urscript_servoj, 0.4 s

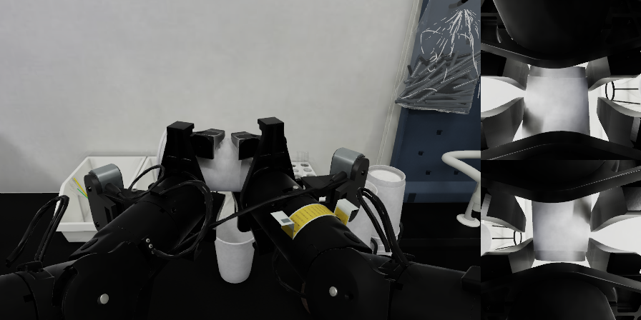R joints 36 99 -68 32 -29 63, 459 -31 303, 93 36 0, 1 -1 100, 67. L joints -39 102 -71 -33 -28 -61, 455 3 299, 91 -41 -1, -1 0 -100, 85. Camera 96 -13 488, 90 -4 -44, -4 -100 2
servoj([0.6285, 1.7366, -1.1834, 0.5642, -0.5140, 1.0964]) # right
rq_move(57) # right
servoj([-0.6859, 1.7780, -1.2372, -0.5779, -0.4959, -1.0620]) # left
rq_move(1) # left

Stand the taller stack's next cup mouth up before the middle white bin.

rq_move(63) # right
servoj([-0.6788, 1.7917, -1.2679, -0.5894, -0.4891, -1.0503]) # left
rq_move(0) # left
